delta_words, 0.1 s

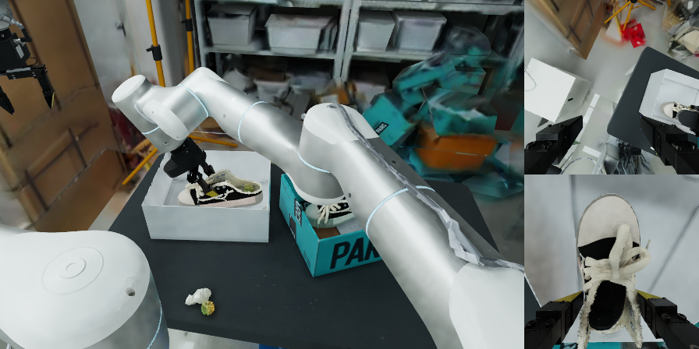R -146 684 799, 47 88 5, -9 0 100, 69. L -579 405 775, 3 100 1, 96 -3 28, 84. Camera 830, 0 63 78, 100 0 0

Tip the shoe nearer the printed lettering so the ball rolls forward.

R left 8 down 2 near 4 tipright 3 close 41 L right 0
